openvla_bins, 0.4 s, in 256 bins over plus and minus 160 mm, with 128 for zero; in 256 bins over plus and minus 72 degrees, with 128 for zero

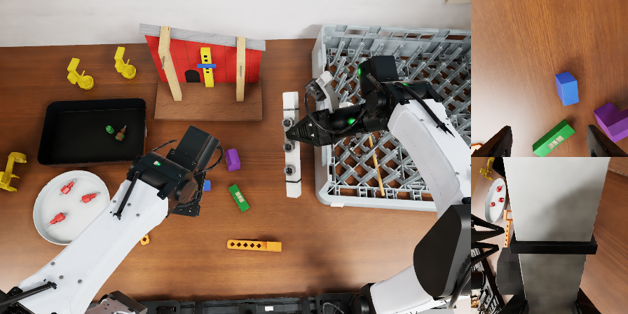R 124 -49 669, -81 15 57, 54 -19 82, 24. L -100 74 699, -1 16 99, 15 -98 16, 51. Camera 792, 0 -36 -93

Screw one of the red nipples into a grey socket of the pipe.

112 136 136 120 125 130 31 91 132 133 123 118 119 138
